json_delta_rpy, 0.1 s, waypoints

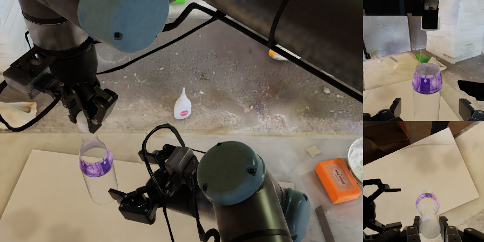R 379 127 266, 0 -1 -100, 53 85 0, 34. L 345 67 153, 46 79 -40, 86 -50 0, 87. Camera -11 -12 748, 63 -3 -78, -1 -100 3

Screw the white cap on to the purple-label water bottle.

{"right": {"position": {"x": -0.9, "y": 2.4, "z": -0.9}, "rotation": {"roll": 0.1, "pitch": 0.0, "yaw": -0.1}, "grip": 0.00}, "left": {"position": {"x": -0.3, "y": -0.4, "z": -0.6}, "rotation": {"roll": 0.3, "pitch": 0.0, "yaw": 0.1}, "grip": 1.00}}
